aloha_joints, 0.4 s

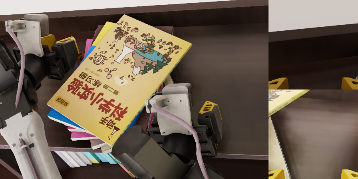R joints 59 122 128 -42 56 24, 391 170 426, 94 -3 -33, 1 -99 10, 49. L joints 35 127 137 -37 43 17, 544 464 438, 93 -18 -34, -18 -98 3, 46. Camera 3 -4 1115, 50 33 -80, 17 -94 -29
[0.608, 2.213, 2.386, -0.642, 0.751, 0.297, 0.49, 1.031, 2.132, 2.236, -0.725, 0.979, 0.424, 0.52]

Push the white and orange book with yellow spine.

[0.636, 2.236, 2.381, -0.657, 0.725, 0.341, 0.49, 1.032, 2.126, 2.269, -0.716, 0.972, 0.473, 0.53]
